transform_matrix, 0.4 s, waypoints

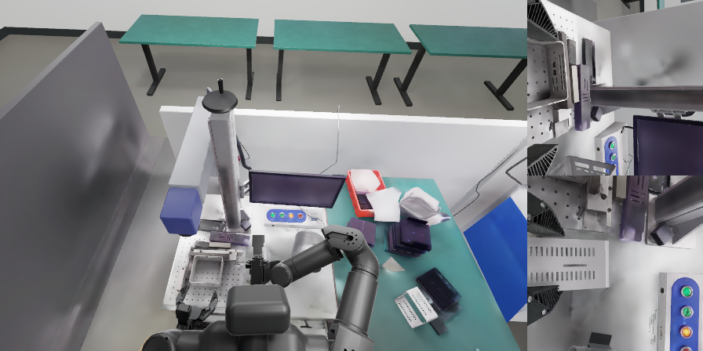R 371 0 171, 46 3 -89, 6 -100 0, 56. L 261 226 191, 95 -12 -29, -13 -99 1, 108. Camera -72 -17 1323, 63 2 -77, 5 -100 2
right matrix: 0.884 0.056 0.464 0.371 0.048 -0.998 0.029 0.000 0.465 -0.004 -0.885 0.171; gripper: 0.056
left matrix: 0.285 -0.126 0.950 0.261 -0.030 -0.992 -0.123 0.226 0.958 0.007 -0.287 0.191; gripper: 0.108

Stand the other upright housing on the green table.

right matrix: 0.816 0.387 0.430 0.291 0.340 -0.922 0.184 -0.135 0.467 -0.004 -0.884 0.178; gripper: 0.014
